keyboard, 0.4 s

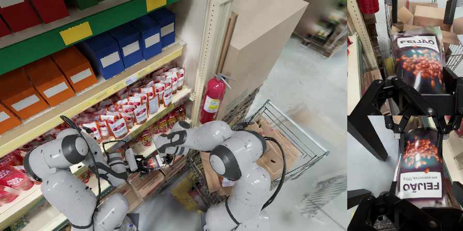R -71 1177 484, -39 91 -16, -39 0 92, 89. L -139 1221 456, 80 50 33, 38 0 -92, 69. Camera 1133, 1 82 57, 100 -1 0

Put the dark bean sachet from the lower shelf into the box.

R> a11 f20 s3 L> r1 x40
